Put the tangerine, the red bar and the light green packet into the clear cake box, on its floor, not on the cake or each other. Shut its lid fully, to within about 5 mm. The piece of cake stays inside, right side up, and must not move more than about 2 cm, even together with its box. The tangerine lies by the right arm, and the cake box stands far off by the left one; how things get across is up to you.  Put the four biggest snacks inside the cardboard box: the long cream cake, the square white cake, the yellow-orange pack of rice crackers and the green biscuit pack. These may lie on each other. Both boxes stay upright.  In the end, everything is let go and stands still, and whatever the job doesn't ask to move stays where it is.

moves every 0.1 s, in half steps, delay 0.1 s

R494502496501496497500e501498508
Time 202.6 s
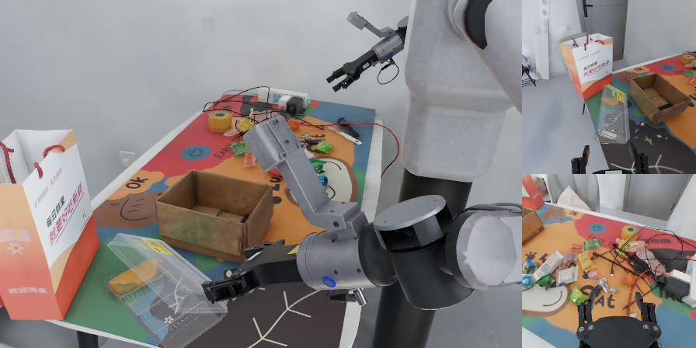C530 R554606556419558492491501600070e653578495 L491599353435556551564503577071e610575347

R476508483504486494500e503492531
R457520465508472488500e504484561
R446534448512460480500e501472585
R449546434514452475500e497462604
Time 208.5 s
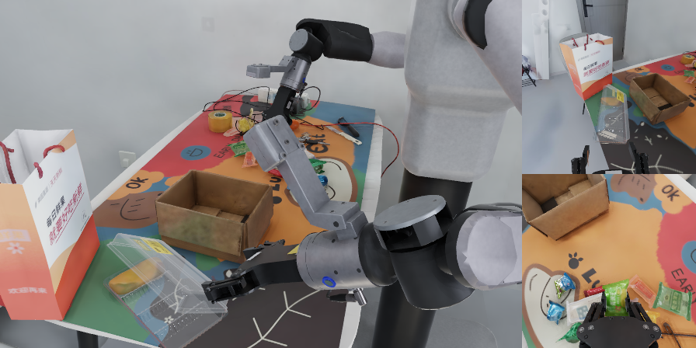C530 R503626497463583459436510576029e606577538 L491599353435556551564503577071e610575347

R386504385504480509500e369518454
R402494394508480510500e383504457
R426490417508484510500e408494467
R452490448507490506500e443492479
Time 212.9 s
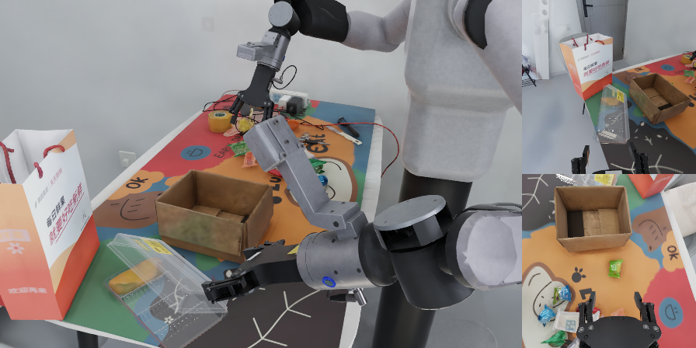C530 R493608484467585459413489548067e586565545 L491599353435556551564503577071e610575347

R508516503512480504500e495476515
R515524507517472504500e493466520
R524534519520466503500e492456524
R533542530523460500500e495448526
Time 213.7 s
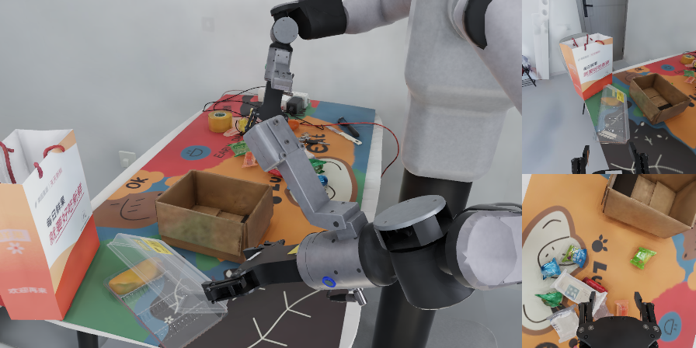C530 R508623493487594469401484495067e585549553 L491599353435556551564503577071e610575347

R571542584518466487500e517444521
R570534582515472488500e520450518
R566526578512476487500e523458515
R557520566508482488500e519468510
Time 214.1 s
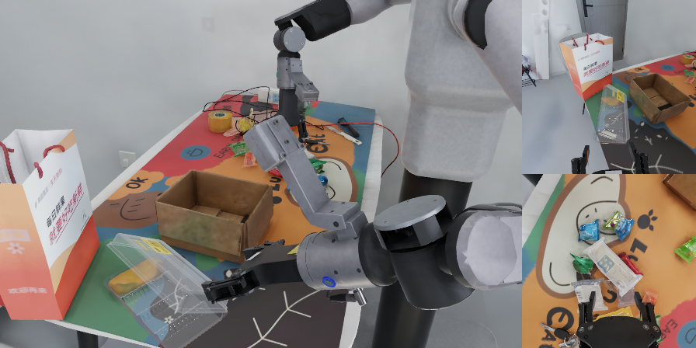C530 R523631507502597478404496471067e588539557 L491599353435556551564503577071e610575347

R543514550505488492500e515476507
R525508533505492496500e510484505
R508502516e505492502
R500498504
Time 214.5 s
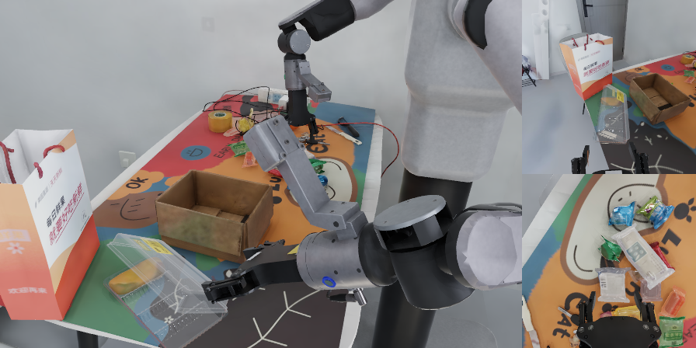C530 R529633514508598481406500465067e590536558 L491599353435556551564503577071e610575347

hold
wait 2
R501510502
R503524501500502500500
R504528500
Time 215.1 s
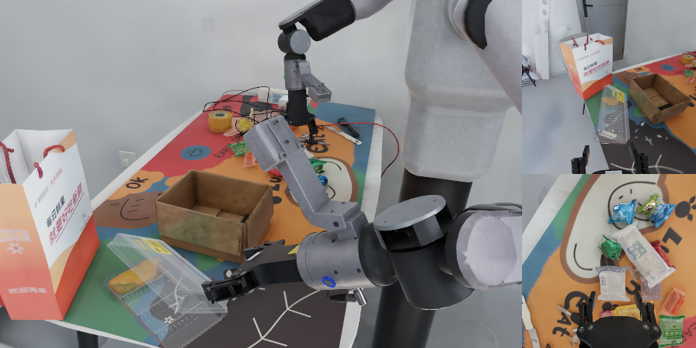C530 R528635515507598481406500465067e590536558 L491599353435556551564503577071e610575347

R506530498
R503532497
R503534497
R503534497
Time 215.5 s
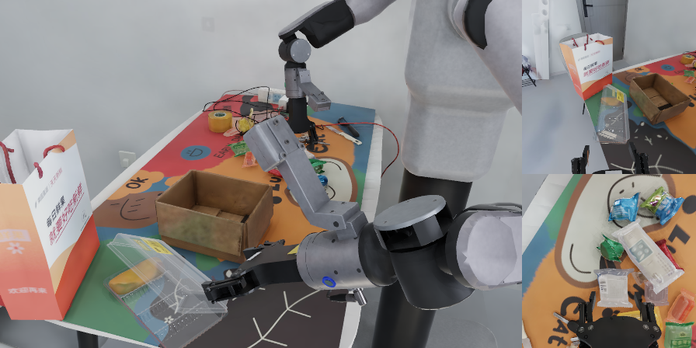C530 R529640514507598481406500466067e589538557 L491599353435556551564503577071e610575347

R505532496e483502496
R505524496e486498497
R500508500500500500494
R496500500498500501494
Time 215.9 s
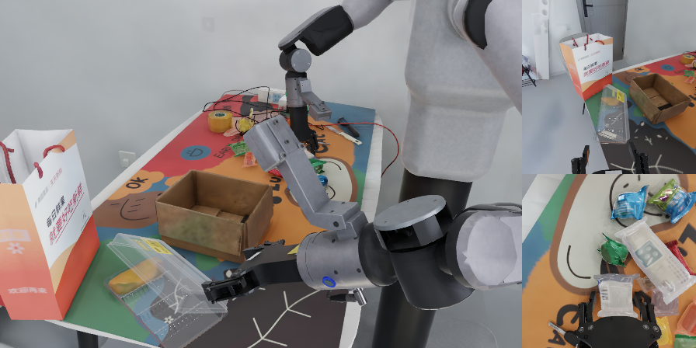C530 R530645514507598481406500466067e587538557 L491599353435556551564503577071e610575347

R497500499498500501487
R497500499500500500487
R499500498500500500487
R499500498500500500487
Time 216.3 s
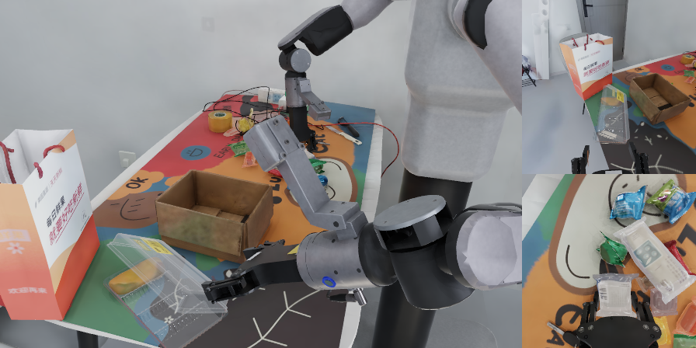C530 R529645514507598480406500466054e587538557 L491599353435556551564503577071e610575347

R500500500500500500487
R500500500500500500487
R500500500500500500494
R500500500500500500494
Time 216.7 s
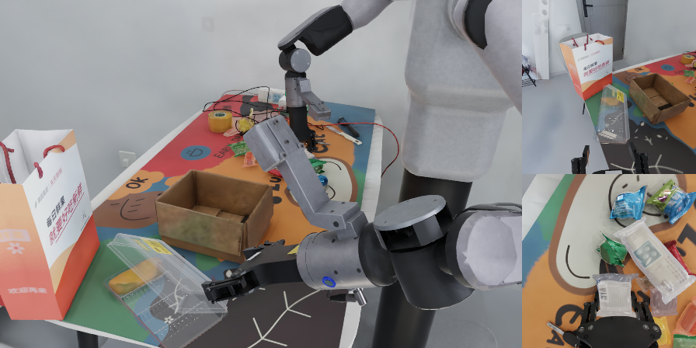C530 R529645514507598480406500466052e587538557 L491599353435556551564503577071e610575347

R500466500500500500494
R500430500500500500504
R491410499
R492408501
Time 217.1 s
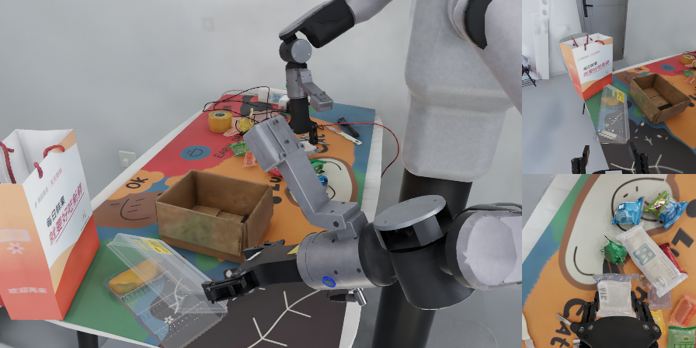C530 R530637514509598480406501465052e589535558 L491599353435556551564503577071e610575347

R469416469496508506500
R447424439493516509500
R438428423491514510500e459478494
R440430420491514510500e454474492
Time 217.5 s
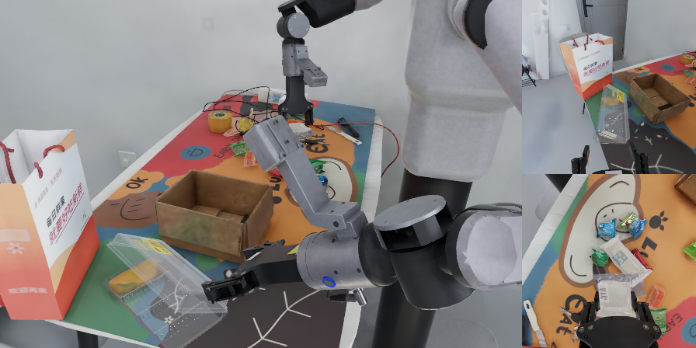C530 R524621506504597476404497473052e589531558 L491599353435556551564503577071e610575347

R438428423493514509500
R440428422493514509500
R462456450497508508500
R487484482
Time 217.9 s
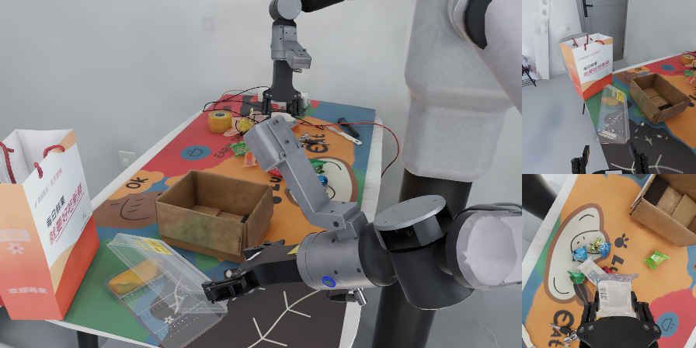C530 R513608492496596472402491484052e581528556 L491599353435556551564503577071e610575347

hold
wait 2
R489498494e492502497
R465502477496506501500e470504488
R435508452495514504500e441510475
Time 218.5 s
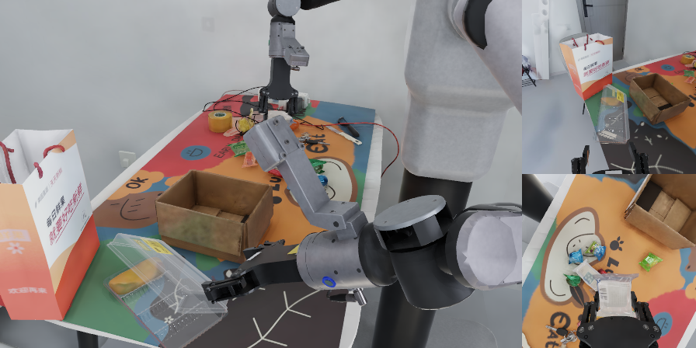C530 R509607489494595471402489486052e575528554 L491599353435556551564503577071e610575347

R411512429495520504500e416516459
R397514404495524504500e401522442
R392516385495526504500e392528424
R401520369494526502500e394532408
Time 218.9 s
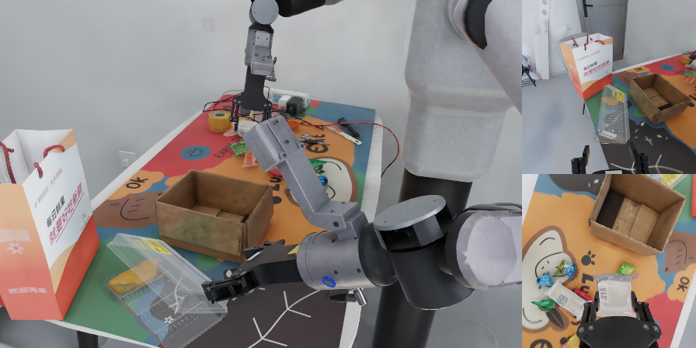C530 R492608475486594470401485502052e562531546 L491599353435556551564503577071e610575347

R413520362494526500500e403534398
R433520363497524499500e416534391
R453520372499520498500e433530393
R474516386499516496500e450526403
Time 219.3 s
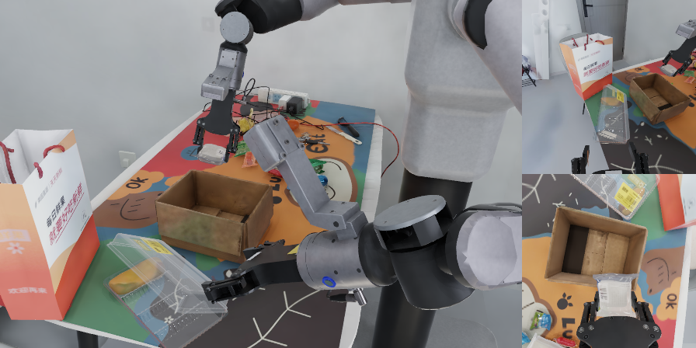C530 R474612447478593472404485523052e543537525 L491599353435556551564503577071e610575347

R486514413500512496500e466520423
R496508444500508496500e481514450
R501506474e492508479
R502502493
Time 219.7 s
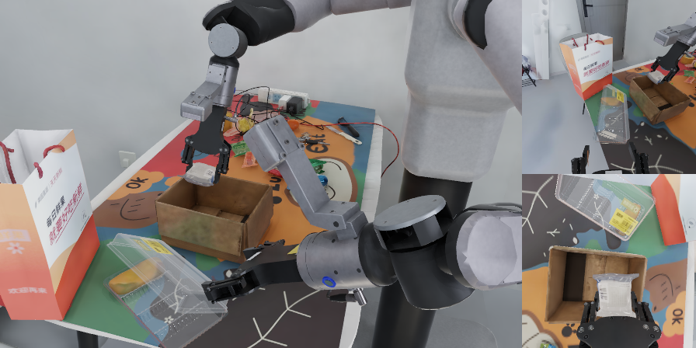C530 R472614436479594474405487528052e537540514 L491599353435556551564503577071e610575347

hold
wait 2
R502514499
R500526500
R500534500
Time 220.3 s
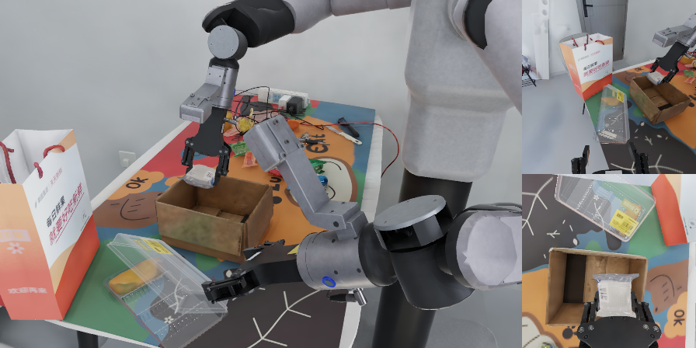C530 R472616435479594473405487529052e537541513 L491599353435556551564503577071e610575347

R502534499
R502534499
R502530499
R500530500
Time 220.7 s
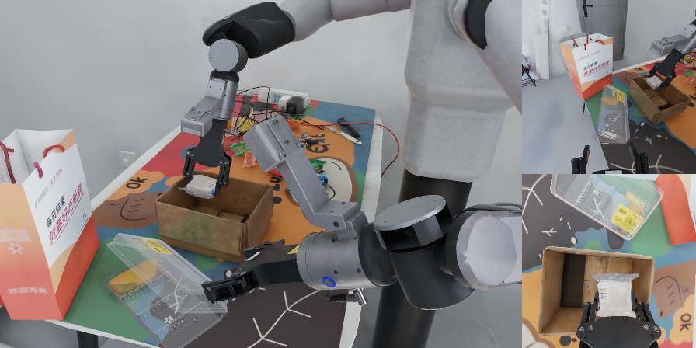C530 R472622435479594473405487529052e538544512 L491599353435556551564503577071e610575347

R500530500
R502534499
R502534499
R502534499e500504494
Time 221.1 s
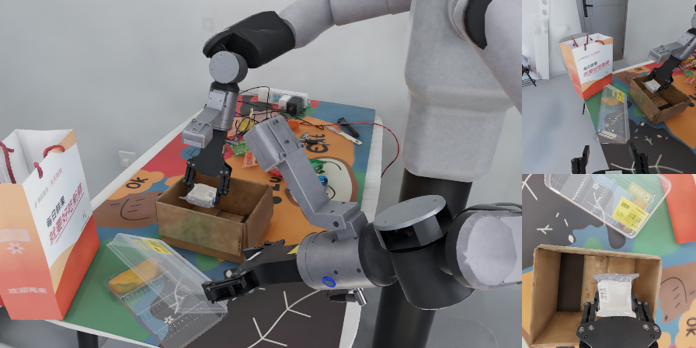C530 R472627435479594473405487529052e538547511 L491599353435556551564503577071e610575347

R500530500e498502494
R498528501
R498528501
R502534499
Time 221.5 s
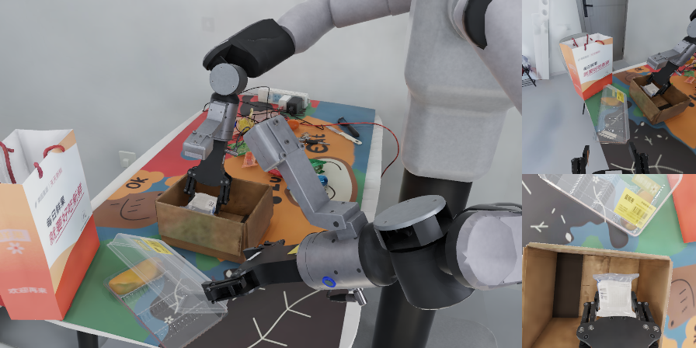C530 R472633435479594473405487529052e538548510 L491599353435556551564503577071e610575347

R502534499
R502532499
R502530499
R502518499500500500514
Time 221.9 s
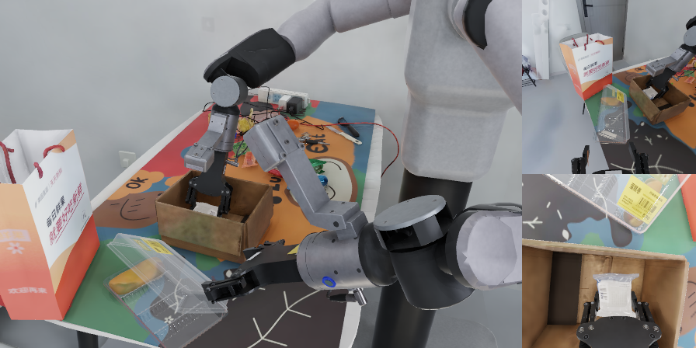C530 R472638435479594473405487529052e539551508 L491599353435556551564503577071e610575347

R502508499500500500513
R500502500501500502509
hold
hold
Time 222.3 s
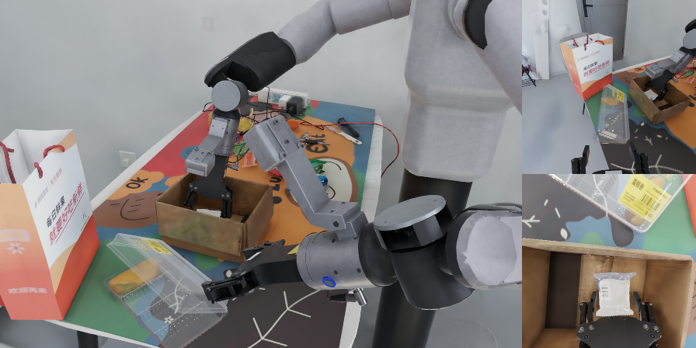C530 R472640435479594473405487529063e539552508 L491599353435556551564503577071e610575347

hold
hold
R501454502
R500408500
R492378497498498501507
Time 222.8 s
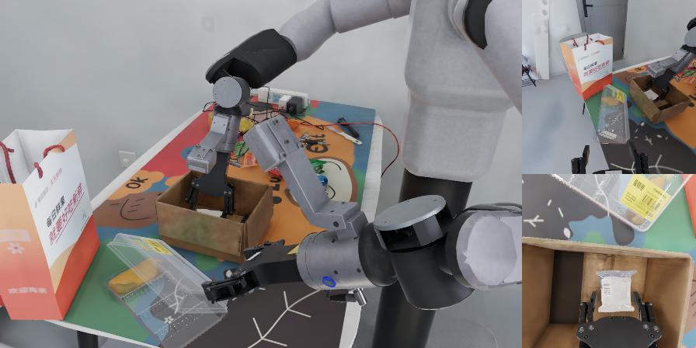C530 R473635436479594474405487529063e539549509 L491599353435556551564503577071e610575347

R491380499499498503507
R498398539508492505505
R508416576518486508500
R509426602523484510500
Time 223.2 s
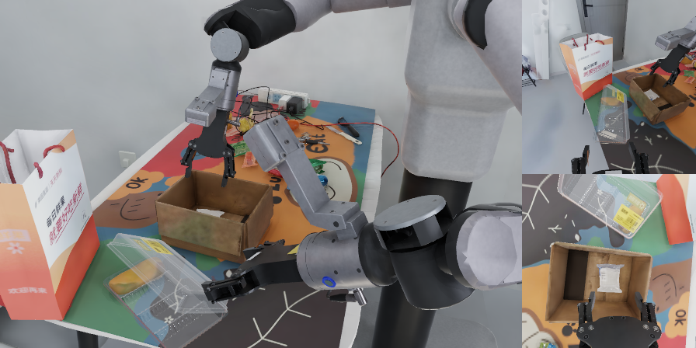C530 R474614439479595476404485525070e538537516 L491599353435556551564503577071e610575347

R510426599523484509500
R504452561513490506500
R496480523504498505500
hold
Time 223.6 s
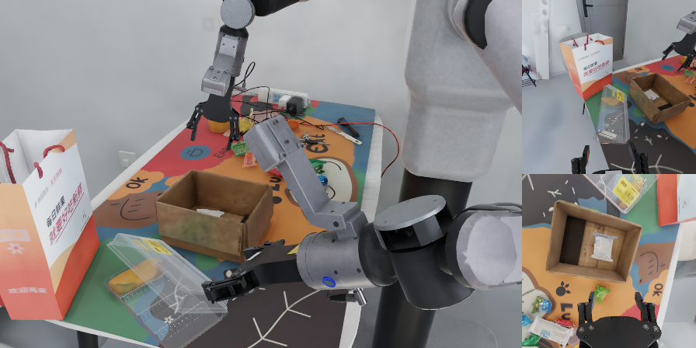C530 R475603454476596485403479515070e541525524 L491599353435556551564503577071e610575347

Re499488498
Re499488496
R496508517504496500500e500490500
R490532557513490501500e506496510
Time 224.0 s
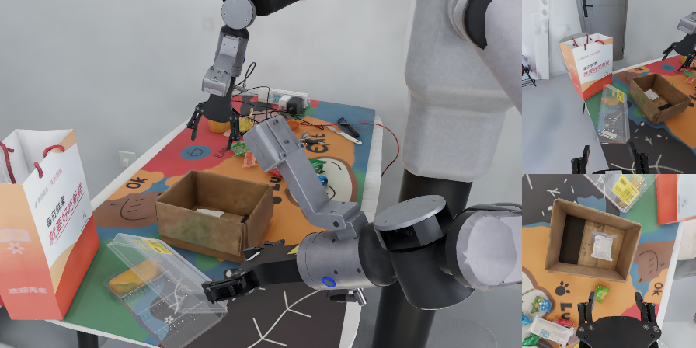C530 R475604455476596485403478515070e542523525 L491599353435556551564503577071e610575347

R489566622526484501500e516500526
R501592682537478496500e526502539
R524604720545474489500e532502544
R548600738548472480500e534502545
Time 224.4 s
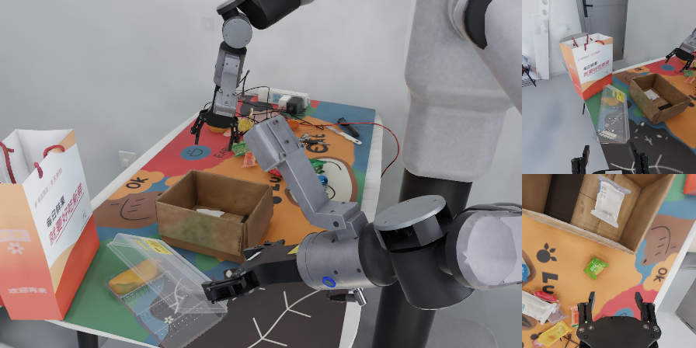C530 R475618481477597501403478495070e545523530 L491599353435556551564503577071e610575347

R567582731546474474500e533502541
R570558694540480476500e527500532
R552532624525488482500e518500519
R522510552510496492500e507498508
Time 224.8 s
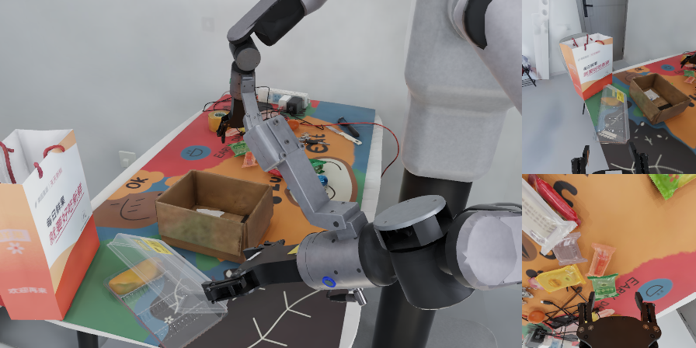C530 R486633521490596527404497474070e550524537 L491599353435556551564503577071e610575347

R503500514
R499498503
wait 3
R498510507
R500522511
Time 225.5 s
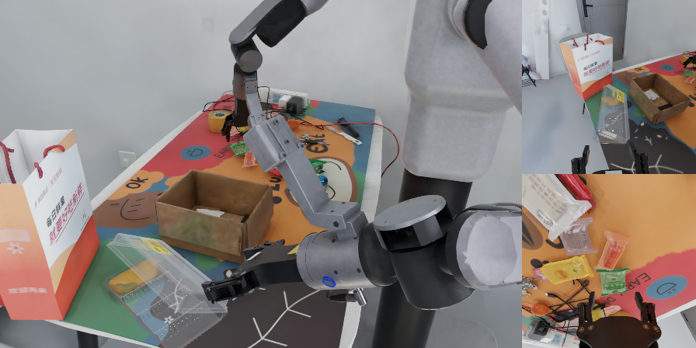C530 R488634526491595530404500473070e551524538 L491599353435556551564503577071e610575347

R502528510499502498500
R502530506
R501532502
R503534501
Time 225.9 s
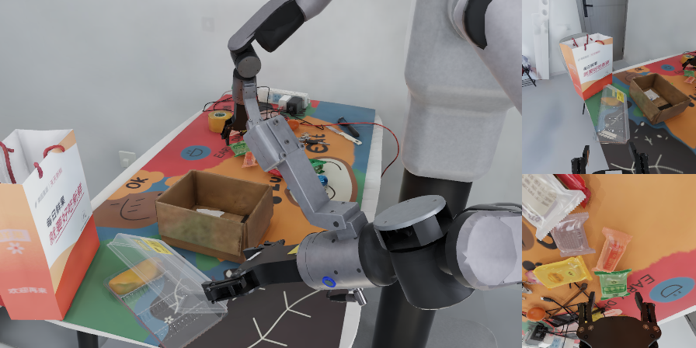C530 R487639528492595530403500474070e551527537 L491599353435556551564503577071e610575347

R503534501
R503534501
R503524501
R502512499502500499494
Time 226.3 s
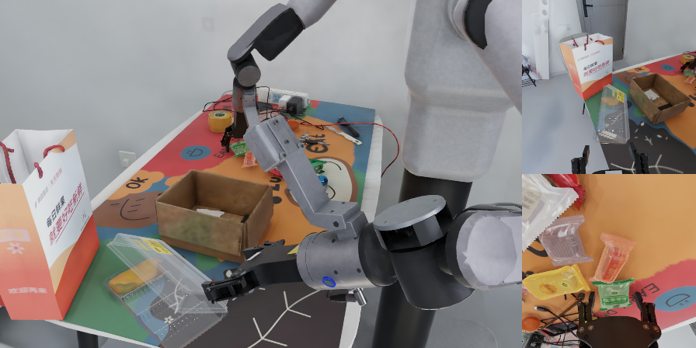C530 R488644529492595529403500474070e550531536 L491599353435556551564503577071e610575347

R501504497500500500494e503512503
R501504497500498500487e503510503
R504504499499500498487
R504504499499500498487
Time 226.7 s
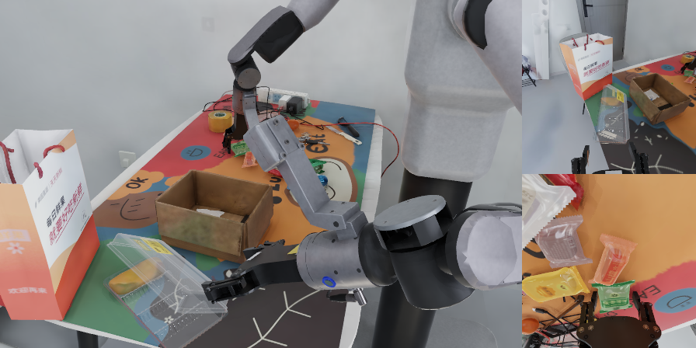C530 R487645529492595530403500474059e550532536 L491599353435556551564503577071e610575347

R504504499500500500487
R503504497500500500487
R503504497499500498487
R503504497499498498487
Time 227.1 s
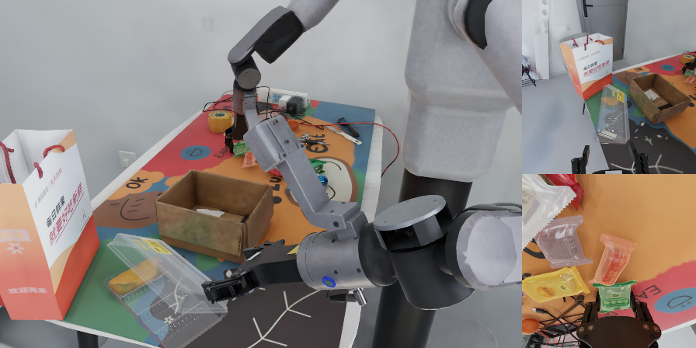C530 R487645529492595530403500474047e550532536 L491599353435556551564503577071e610575347

R503504497499498498494
R503502497499500498494
R500496504500500500494
R497490510500500500504
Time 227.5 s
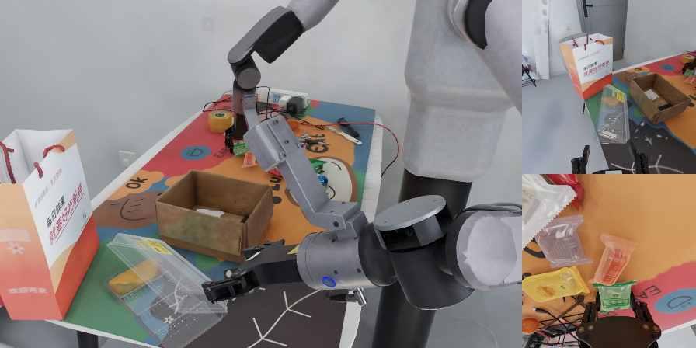C530 R487645529492595530403500474047e550531536 L491599353435556551564503577071e610575347

R497448510
R500408504
R494402462498490501500
R492418422496480501500
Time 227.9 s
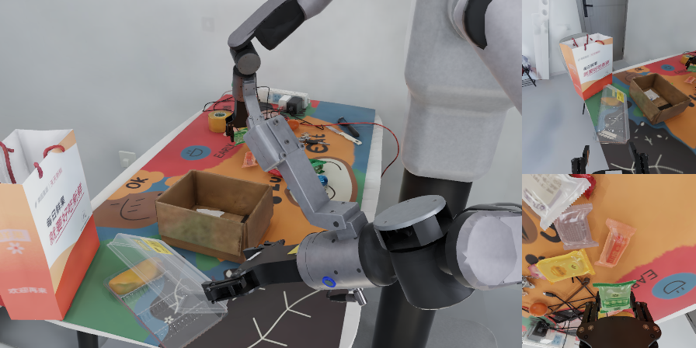C530 R488634529492595530404501473047e552525538 L491599353435556551564503577071e610575347

R494428401496474501500
R494428401498474501500
R494426401498474501500
R496426399496474501500e482438464
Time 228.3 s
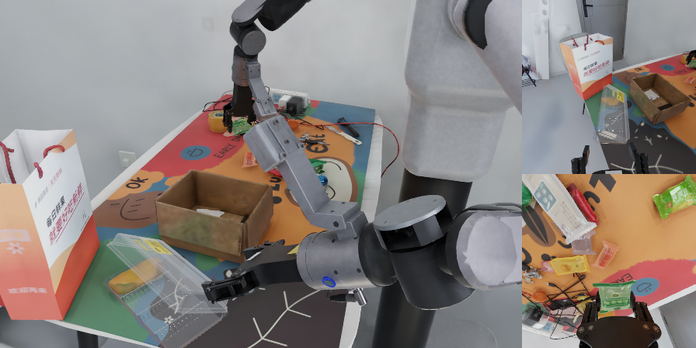C530 R487618509487596526410500456047e551516536 L491599353435556551564503577071e610575347

R497456437498484501500e487454473
R494480483503492501500
hold
hold
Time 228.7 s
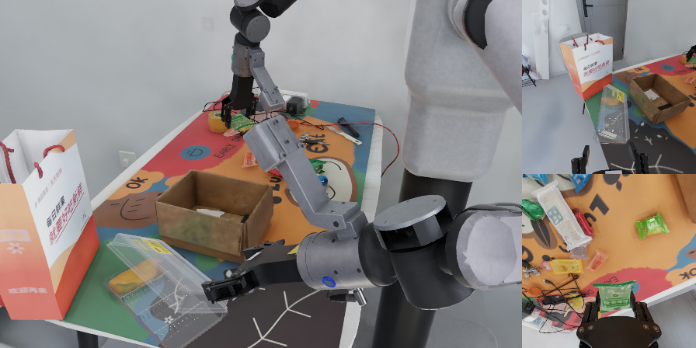C530 R487612501485596524413499450047e548511532 L491599353435556551564503577071e610575347

hold
R493502471500488500500e489510489
R479510388500462500500e461534459
R477518282496434501500e433570421
R493516201489418504500e426598391
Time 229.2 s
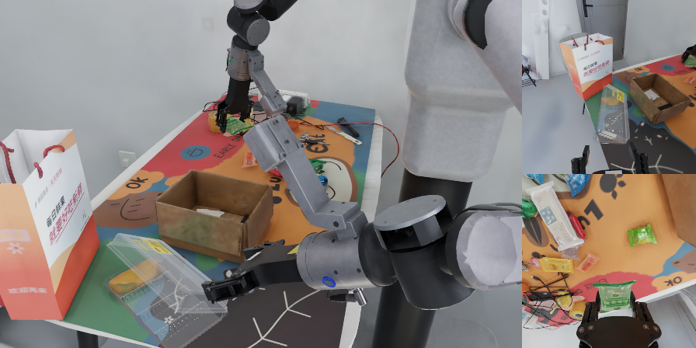C530 R483612488480595523424499435047e545514528 L491599353435556551564503577071e610575347

R508512298490448502500e457568427
R525500302486454503500e469570424
R523482292486452508500e474576416
R539482305482460503500e481566422
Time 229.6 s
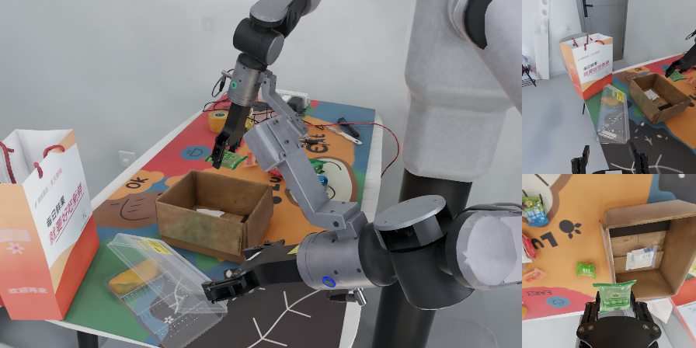C530 R482612444468595507457492410047e535528512 L491599353435556551564503577071e610575347

R524494416491486499500e495532465
R508502482
hold
hold
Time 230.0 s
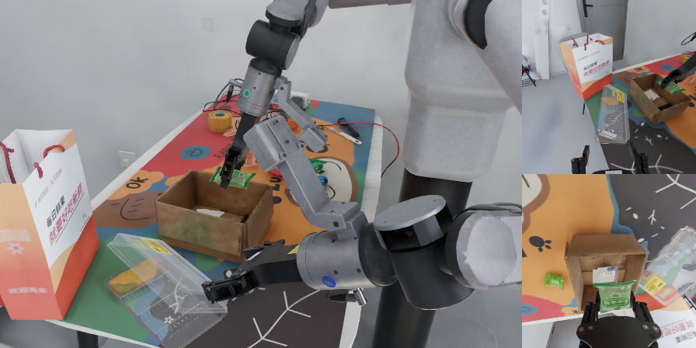C530 R486610427468595498468487406047e533535504 L491599353435556551564503577071e610575347

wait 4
R500512500
R500524500
R502532499e497484493
R502532499e495478491
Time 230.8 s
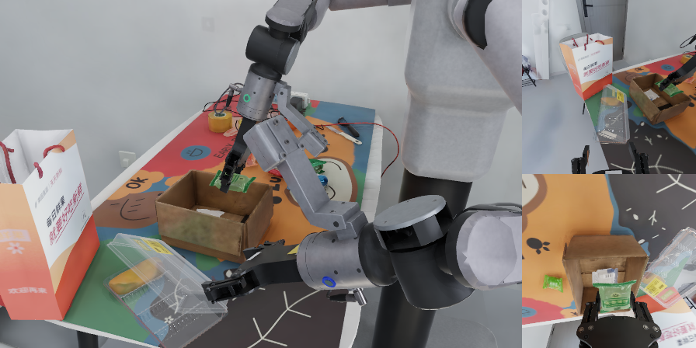C530 R487614426469595497467486407047e533535503 L491599353435556551564503577071e610575347

R496526506
R497528503
R500530500
R503532501e497496493
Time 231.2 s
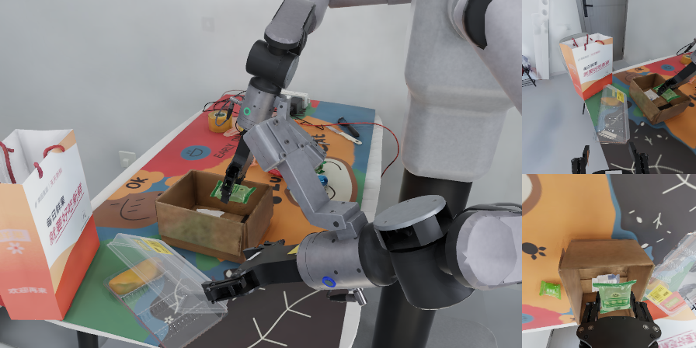C530 R486620427468595497467486406047e533534501 L491599353435556551564503577071e610575347

R503532501e497496493
R498530505
R496530501
R502532499
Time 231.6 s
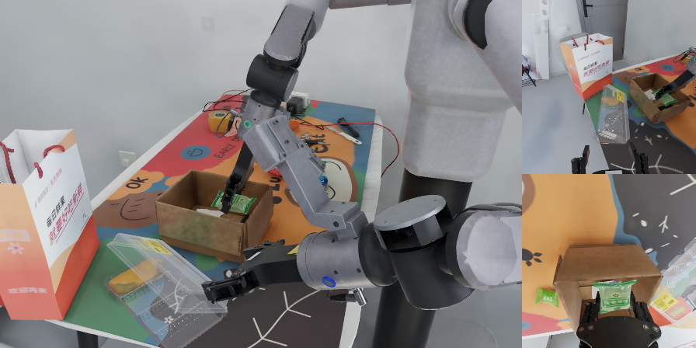C530 R486625427468595497467486406047e533535500 L491599353435556551564503577071e610575347

R502532499
R503532501
R503532501
R503532501
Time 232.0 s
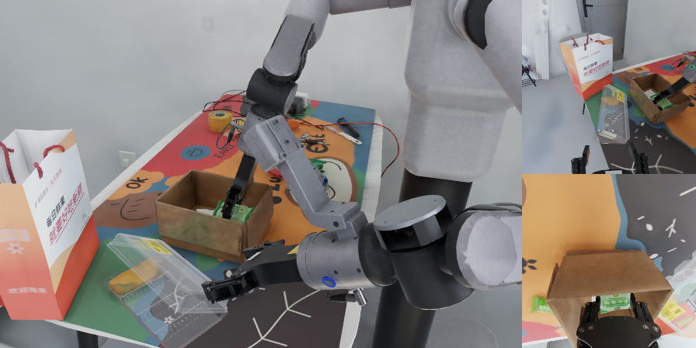C530 R486631427468595497467486406047e533538499 L491599353435556551564503577071e610575347

R503532501
R503532501
R502532499
R502534499
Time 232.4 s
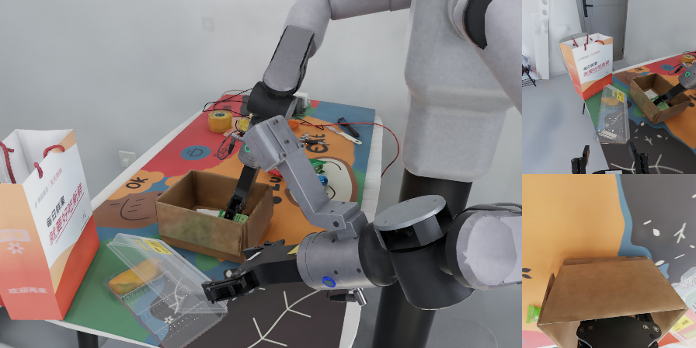C530 R486637427468595498467486407047e534542498 L491599353435556551564503577071e610575347

R502532499e508532499
R503520501500498500515e508526503
R506510500499500498515
R501502502499500498511
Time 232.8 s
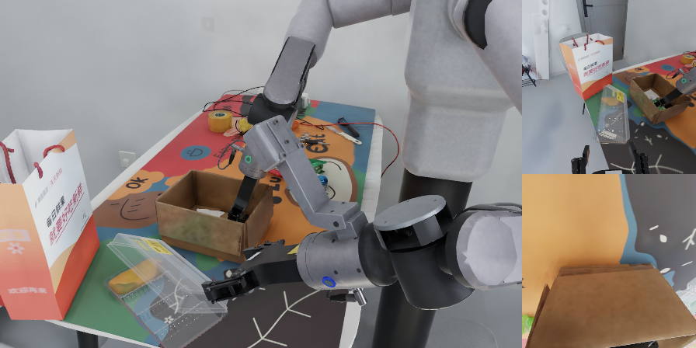C530 R486641426467594498468486406054e534546497 L491599353435556551564503577071e610575347

hold
hold
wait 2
R501456502
R501408502
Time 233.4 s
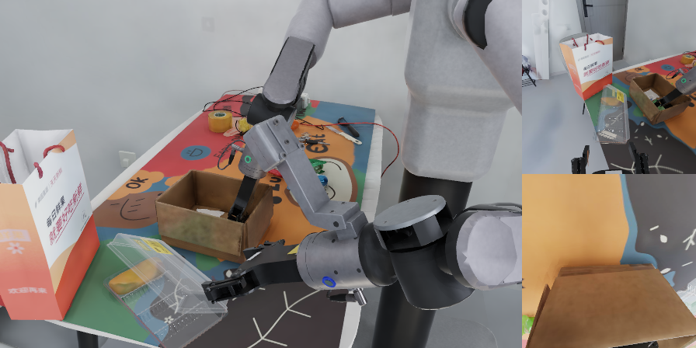C530 R486640427469595497468487406060e534545497 L491599353435556551564503577071e610575347

R493378498
R491376499
R512396532501500502500
R531416565504500499500e510420567
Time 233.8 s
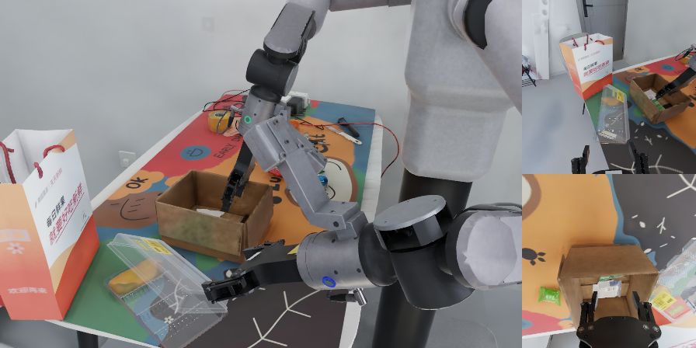C530 R487620427469595497467487406060e534534503 L491599353435556551564503577071e610575347

R544428586504500494500e520410576
R538424588506498498500
R538424588506498498500
R543426584505500496500
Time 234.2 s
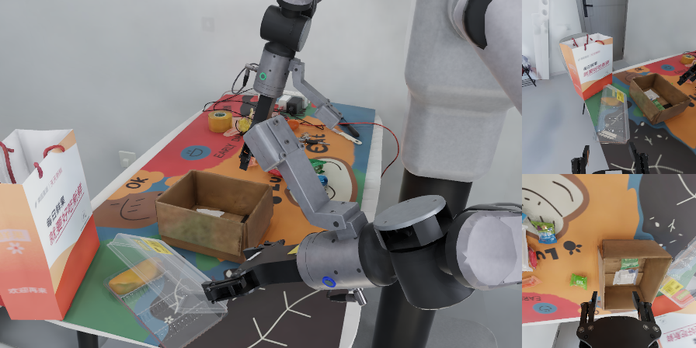C530 R498604445474597500468491406060e538519517 L491599353435556551564503577071e610575347

R522454552e529438538
R505480518e512456508
R497494508
hold
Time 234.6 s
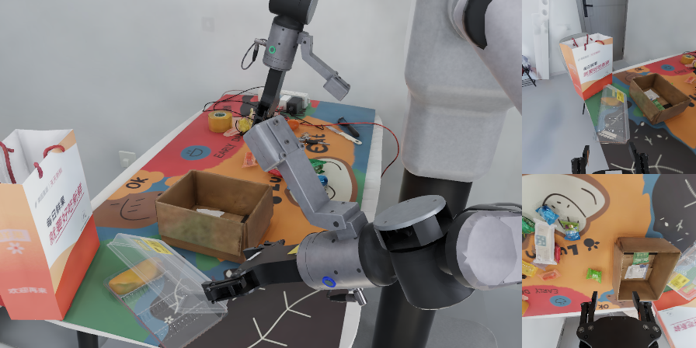C530 R501598451475597501467492406060e542512524 L491599353435556551564503577071e610575347

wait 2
R500514522501500497500e507502512
R506554573498504488500e527512543
R527602633493510477500e555524582
R570636672491518465500e579534600
